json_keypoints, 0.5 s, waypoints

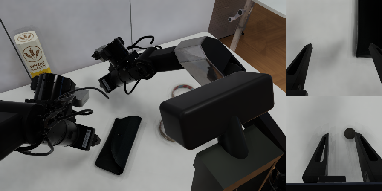R 513 -33 35, 67 26 -70, 35 -94 -2, 39. L 309 106 81, 33 -32 -89, -70 -72 0, 85. Camera -25 105 565, 60 -31 -74, -46 -89 0
{"right": {"points": [432.7, -65.0, 118.6, 502.3, -5.7, 35.5, 522.8, -60.8, 34.1]}, "left": {"points": [269.2, 144.8, 187.6, 272.7, 68.8, 81.0, 345.7, 144.1, 81.3]}}

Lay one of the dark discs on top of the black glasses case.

{"right": {"points": [444.4, -69.8, 124.3, 519.1, -11.9, 44.9, 538.7, -66.7, 44.7]}, "left": {"points": [269.1, 144.5, 187.7, 272.6, 68.7, 81.1, 345.3, 143.8, 81.3]}}
